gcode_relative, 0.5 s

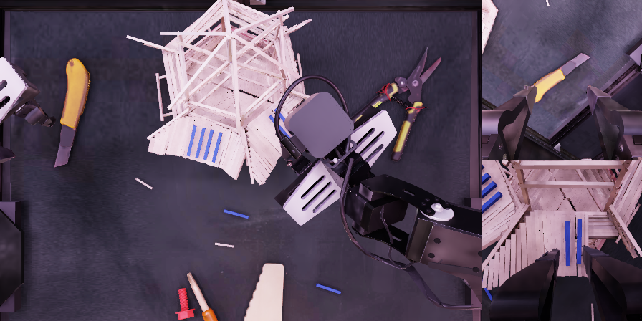R 190 -68 186, 47 46 -76, 69 -72 -1, 17. L 188 273 196, -1 -2 -100, -64 77 -1, 56. Camera 146 -8 698, 2 1 -100, -1 -100 -1

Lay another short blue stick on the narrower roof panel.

T1 G91 G1 X-99.6 Y-36.8 Z-21.8 A-5.0 B4.4 C9.0 S29.9
T2 G91 G1 X0.0 Y0.0 Z0.0 A0.0 B0.0 C0.0 S57.3
